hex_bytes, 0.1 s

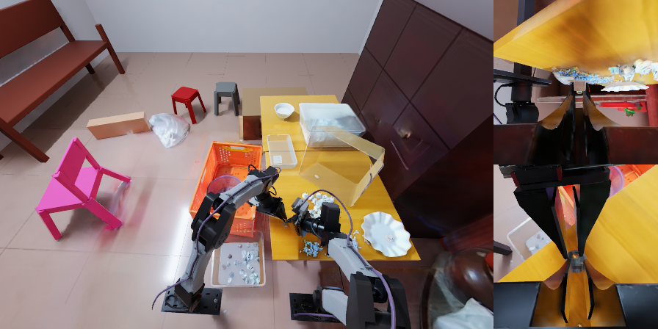R 165 800 330, -71 46 54, 62 3 79, 15. L 140 792 342, 42 87 -27, 55 -1 84, 12. Camera 1371, -1 78 63, 100 1 0

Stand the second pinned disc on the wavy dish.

800800800800800800FFF7FE8047FD800800800DD1
